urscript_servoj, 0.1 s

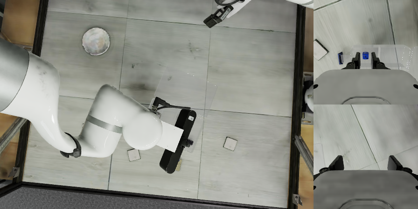R joints -9 7 -20 40 57 24 -55, 227 -133 86, -9 42 -90, 88 -39 -27, 89. L joints -11 26 -5 64 1 37 0, -148 36 34, 0 0 -100, 96 -29 0, 23. Camera -123 13 708, 7 1 -100, 10 -100 0
servoj([-0.1633, 0.1253, -0.3557, 0.6902, 0.9961, 0.4201, -0.9643]) # right
rq_move(0) # right
servoj([-0.1996, 0.4613, -0.0951, 1.1143, 0.0163, 0.6407, 0.0068]) # left
rq_move(189) # left

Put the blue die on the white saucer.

servoj([-0.2012, 0.4921, -0.0927, 1.1161, 0.0193, 0.6144, 0.0047]) # left
rq_move(193) # left
